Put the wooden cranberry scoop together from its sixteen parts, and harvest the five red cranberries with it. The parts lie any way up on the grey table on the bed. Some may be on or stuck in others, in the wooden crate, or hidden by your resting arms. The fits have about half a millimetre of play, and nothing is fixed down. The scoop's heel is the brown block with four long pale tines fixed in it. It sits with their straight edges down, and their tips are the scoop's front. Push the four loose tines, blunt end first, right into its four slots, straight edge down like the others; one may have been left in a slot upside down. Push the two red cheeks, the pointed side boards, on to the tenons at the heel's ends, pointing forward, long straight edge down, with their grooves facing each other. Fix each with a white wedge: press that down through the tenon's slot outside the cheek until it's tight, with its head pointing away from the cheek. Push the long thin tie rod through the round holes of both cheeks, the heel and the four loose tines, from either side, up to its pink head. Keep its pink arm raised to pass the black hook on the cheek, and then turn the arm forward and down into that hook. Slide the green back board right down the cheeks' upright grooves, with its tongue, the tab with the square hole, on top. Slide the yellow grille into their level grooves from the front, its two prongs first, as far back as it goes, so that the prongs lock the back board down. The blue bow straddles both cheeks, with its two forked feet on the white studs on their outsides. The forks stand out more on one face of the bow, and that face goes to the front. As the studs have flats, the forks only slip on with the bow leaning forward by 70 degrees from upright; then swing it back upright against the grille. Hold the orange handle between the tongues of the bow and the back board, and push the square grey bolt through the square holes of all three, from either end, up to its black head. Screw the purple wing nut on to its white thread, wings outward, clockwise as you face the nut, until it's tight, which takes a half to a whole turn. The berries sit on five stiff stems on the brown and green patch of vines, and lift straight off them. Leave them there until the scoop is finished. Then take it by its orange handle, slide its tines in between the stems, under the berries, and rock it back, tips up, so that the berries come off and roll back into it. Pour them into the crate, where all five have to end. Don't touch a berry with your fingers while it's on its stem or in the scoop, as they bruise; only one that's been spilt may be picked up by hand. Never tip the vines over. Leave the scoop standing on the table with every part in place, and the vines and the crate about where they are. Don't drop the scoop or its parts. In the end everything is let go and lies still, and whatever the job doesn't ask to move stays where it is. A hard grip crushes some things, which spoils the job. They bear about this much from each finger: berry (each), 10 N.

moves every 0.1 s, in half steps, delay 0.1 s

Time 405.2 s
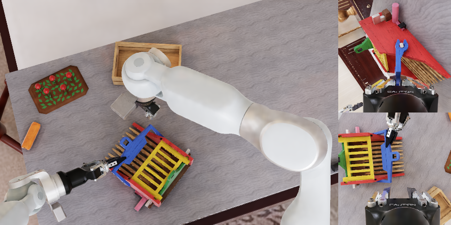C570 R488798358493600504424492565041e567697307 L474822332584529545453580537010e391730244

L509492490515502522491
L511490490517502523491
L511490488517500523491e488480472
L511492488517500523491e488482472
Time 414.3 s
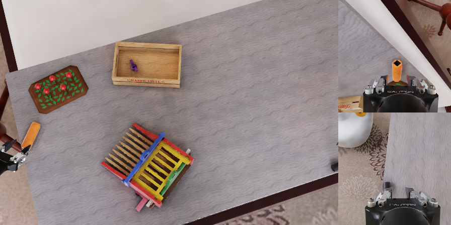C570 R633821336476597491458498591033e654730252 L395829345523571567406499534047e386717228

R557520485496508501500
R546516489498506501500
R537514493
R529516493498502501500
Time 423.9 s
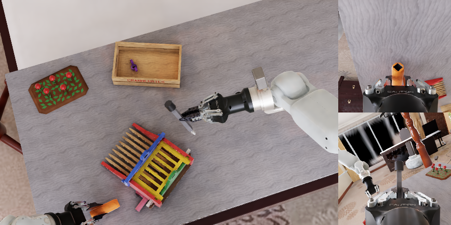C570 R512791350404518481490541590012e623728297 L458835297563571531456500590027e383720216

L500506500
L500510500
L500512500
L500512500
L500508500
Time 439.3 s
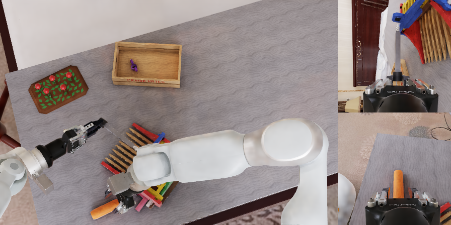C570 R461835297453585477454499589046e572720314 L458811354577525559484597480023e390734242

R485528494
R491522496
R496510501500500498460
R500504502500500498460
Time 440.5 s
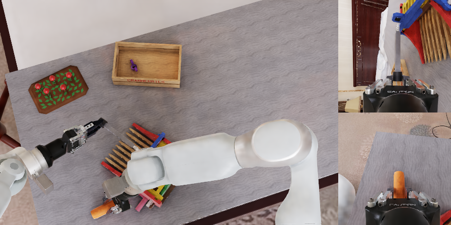C570 R459835296455586476454500589027e570722314 L458811354577525559484597480023e390734242

R496448501
R496480499
R500498498
hold
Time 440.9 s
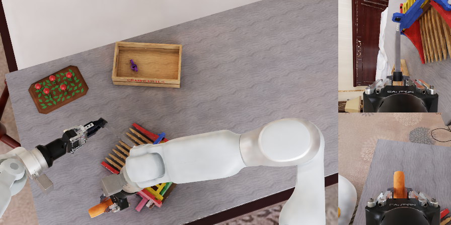C570 R459828296454586477454500589027e573718314 L458811354577525559484597480023e390734242

hold
R514474510491512502490
R528448519483522502490
R537444527481526503490
R535452527481528503490
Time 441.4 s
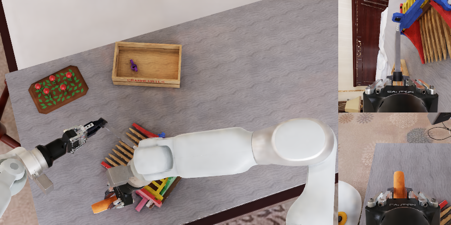C570 R463821299450582474466508594027e581716313 L458811354577525559484597480023e390734242

R537462526479528503490e555476485
R535462525479528503490e549470483
R540468530481528502490
R540468530481526502490
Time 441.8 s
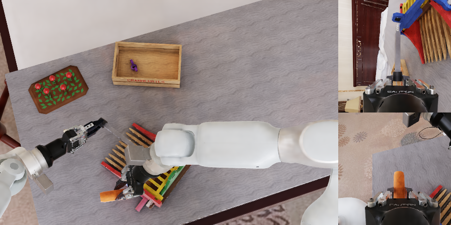C570 R471813304443577473486524596027e593713310 L458811354577525559484597480023e390734242

R538470528479526503490
R537468527479528503490e546478478
R539470526479528503490e541470475
R540472528481528502490
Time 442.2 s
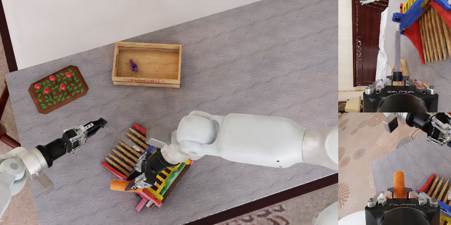C570 R479807309435571473504539592027e604712305 L458811354577525559484597480023e390734242

R540474528479528501490
R539474526479526501490
R538476528481528503490e537480474
R538476528481528503490e533474473
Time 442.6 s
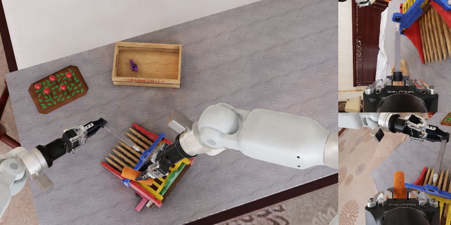C570 R486801314429566476522554582027e613710300 L458811354577525559484597480023e390734242

R540480528479526501490
R538480528479528501490
R538486528481528502490
R534490523483522502490e522482479
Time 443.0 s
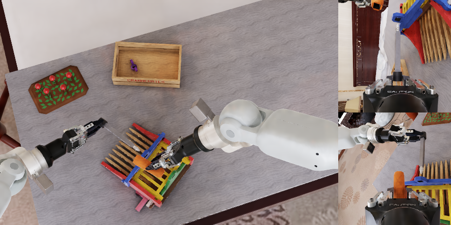C570 R494797320424562481536565567027e619707295 L458811354577525559484597480023e390734242

R525496516487516501490e505474487
R514508512496508499490
R505516503498504500490
R502520500
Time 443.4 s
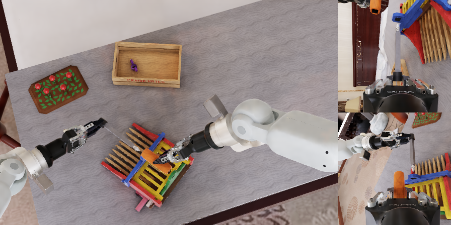C570 R497798322422560483540569560027e621705293 L458811354577525559484597480023e390734242

R502520500e482484508
R501518502e477478509
R503516503498502500490
R503514503
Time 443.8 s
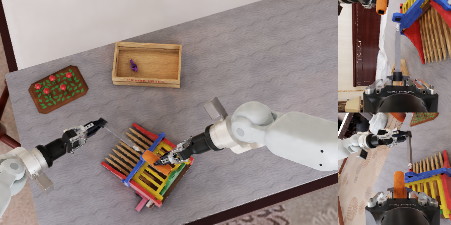C570 R498801322422560483541570559027e618704294 L458811354577525559484597480023e390734242

R502510500
R501506502e487486503
Re487484503
hold
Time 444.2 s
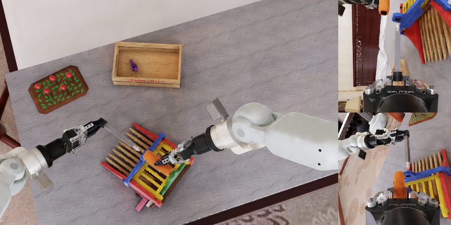C570 R498803322421560483541570558027e617703295 L458811354577525559484597480023e390734242

hold
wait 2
R500506500
R500512500500498500490
R502512499
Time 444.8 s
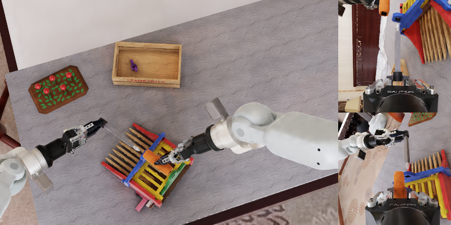C570 R498803322421559483541570558027e616702295 L458811354577525559484597480023e390734242

R502512500e480488507
R502514500e478486507
R502516500
R502516500
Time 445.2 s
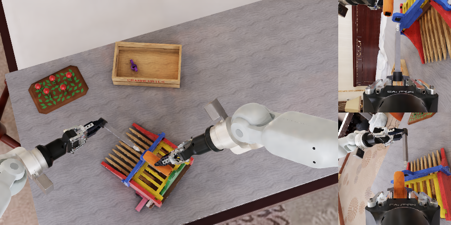C570 R498806322421559483540570559027e614701297 L458811354577525559484597480023e390734242

R500512498
R502506499
hold
hold
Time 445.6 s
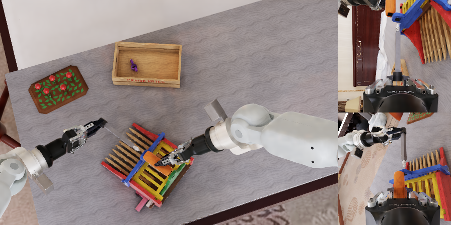C570 R498807322421559483541570558027e613702297 L458811354577525559484597480023e390734242

R502510500
R502516500
R502518499
R500516498
R500516498e485498509
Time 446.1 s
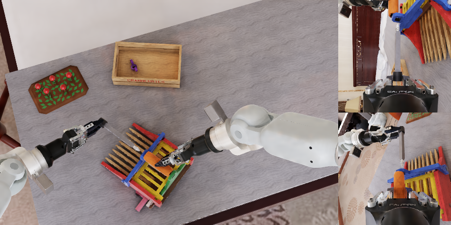C570 R498810322421559483541570558027e612703298 L458811354577525559484597480023e390734242

R500518498e485498509
R502512500
R502506500
hold
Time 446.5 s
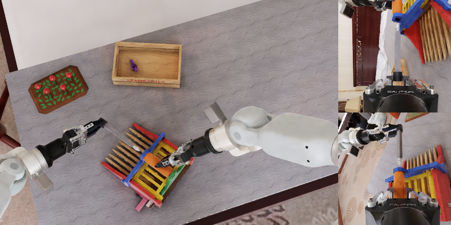C570 R498812323421559483541570558027e611703299 L458811354577525559484597480023e390734242

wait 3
L503498495
L509498490
L514500485
L514500485498498500490
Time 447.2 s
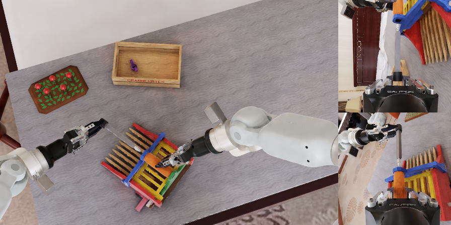C570 R498812322422560483541570558027e610703299 L459811353577525559484597480023e390734241

L516500485
L518500486
L518502484
L516500485
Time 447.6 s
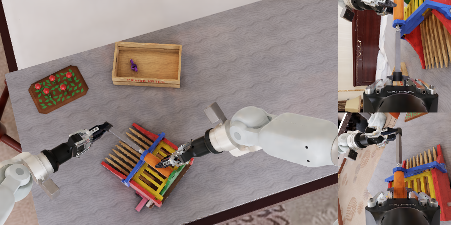C570 R498812322422560483541570558027e610703299 L462811351576525559484597480023e389733240

Re491492502 L509500490
Re489490502 L514500487
L518502486
R498496501 L520502484
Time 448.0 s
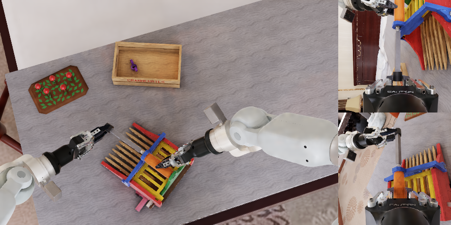C570 R499812322422560482541570558027e609702299 L462811350575525561484597480023e389733239

R498496501 L523502483
R498496501 L528502478
R498496501 L530502477498506500490
R498496501 L530502478497506497490e502492507
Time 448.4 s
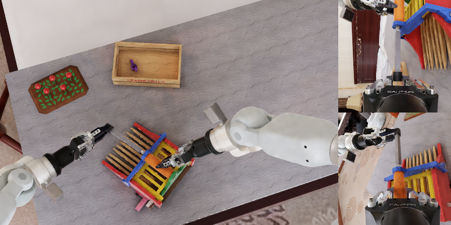C570 R499812322422560483541570558027e609702299 L462810350574525562483597480023e388733238

R498498501 L529504480497506497490
R496498501 L529504480497508497490
R496496501 L529504480497508497490
R496496501 L529504480497508497490
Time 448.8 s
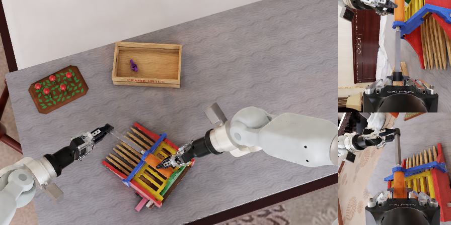C570 R499812322422560482541570558027e609702299 L462810350574525562484597480023e388732238

R498496501 L529504480499508498490
R497496503 L529504480499508498490
R495496503 L529504482496506499490
R495496503 L529504482496506499490
R495496503 L529504482499508498490
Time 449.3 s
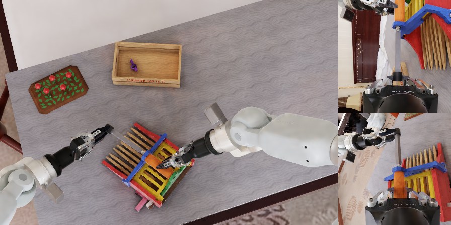C570 R499813322422560482541570558027e609702299 L463810350574526562484597480023e388732238

R495496503 L528504480499508498490
R495496503 L527504482497508497490
R495496503 L527504482496508499490
R495496503 L527504482496506499490
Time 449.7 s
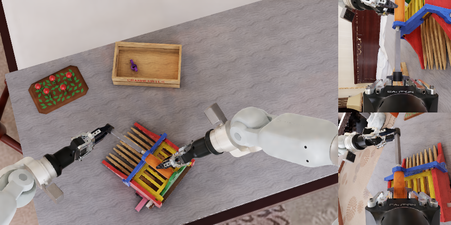C570 R499813322422560482541570558027e609702299 L463810350575525562484597480023e388732238

R495496503 L527504482497506497490
R495496503 L528504480497506497490
R495496503 L528504480497506497490
R495496503 L519504488499508498490
R495496503 L514502495499510498490
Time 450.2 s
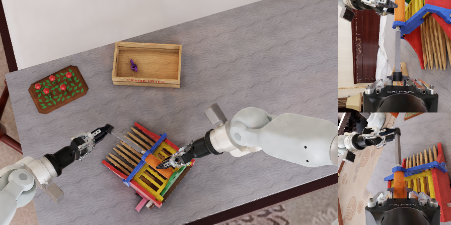C570 R499813322422560482541570558027e609702299 L463810350575525561484597480023e389732239

R495496503 L508502502500508498490
R495496503 L500502508500506498490
R498498501 L496502509
L493500511502504500490
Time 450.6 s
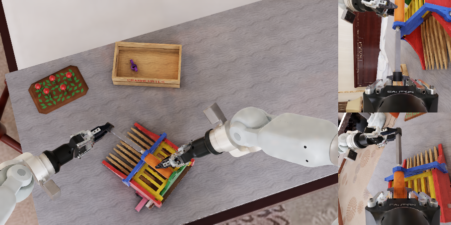C570 R498812322421559483541570558027e609702299 L462811351578524558484597480023e390733241

L493498511
R502502499 L489500512
R502502499 L489500510
R502504499 L489500510
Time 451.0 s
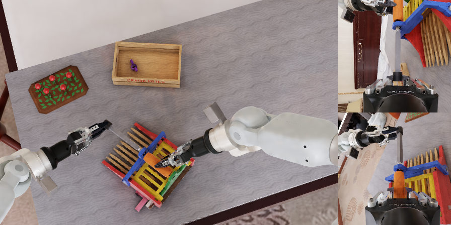C570 R498812322421559483540570559027e609702299 L461810353578524558484597482023e391733243

R502502499 L492500508
L495500505
hold
hold
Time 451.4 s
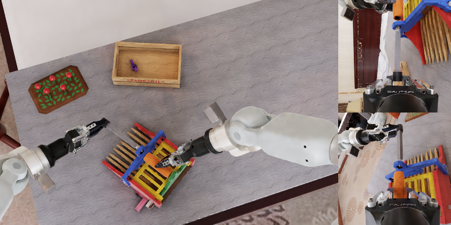C570 R498812322421560483541570558027e609702299 L460811354578524558484597482023e391734244

hold
R502500499498502500490 L508500494500502498490
R505500497498506500490 L513502489
R504500499 L516502485
L518500484
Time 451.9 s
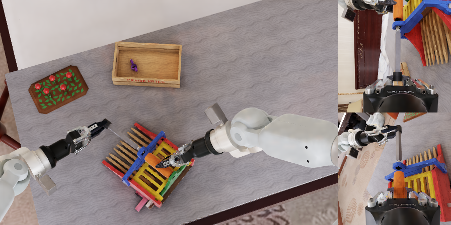C570 R499812322421560484542571557027e610702299 L462811353579523557485597482023e391734243

L516500483
L516500483
L516502485
L518502484
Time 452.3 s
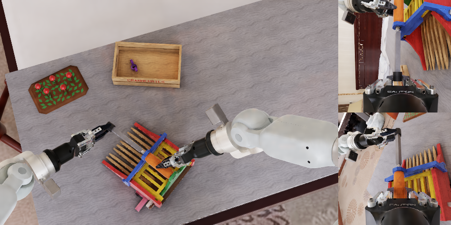C570 R499812322421560484542571557027e610702299 L464810351578523558484597483023e390733242

L518502484
L511500488
L511500490e501490502
L513500489e503490505
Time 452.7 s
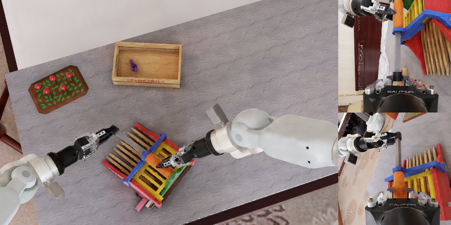C570 R499812322421560484542571557027e610702299 L467811348579523557484597482023e390733241

L510500492
L505500495
hold
hold
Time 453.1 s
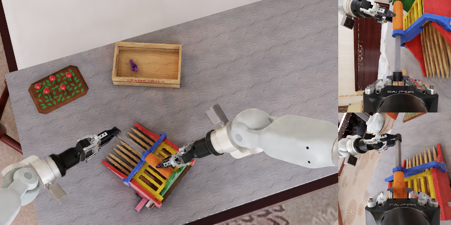C570 R499812322421560484542571557027e610702299 L468811347579523557484597482023e390732241

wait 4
R500498500 L515498489
L528500478
L536500470499502498490
L536500470
L531500475
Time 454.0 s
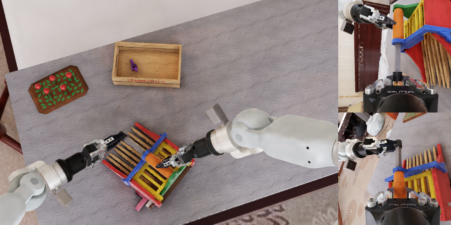C570 R499812322421560484542571557027e610701299 L474811343579523557485597482023e389732240

L531500475
L533500475
L533500473
L523500481e495510488
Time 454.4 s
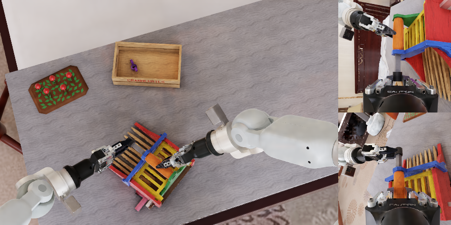C570 R499812322421560484542571557027e610701299 L479811339579523557485597482023e389732239

L521500480e495512488
L521500482
L521500482
L518500484
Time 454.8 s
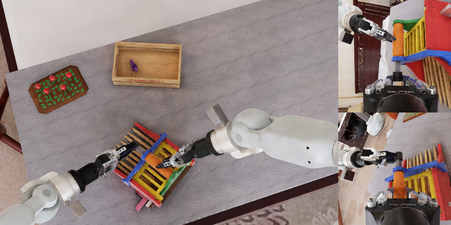C570 R499812322421560484542571557027e610701299 L483811336579523557485597482023e388733237

L513502489
L513502489
L513502489
L511502488
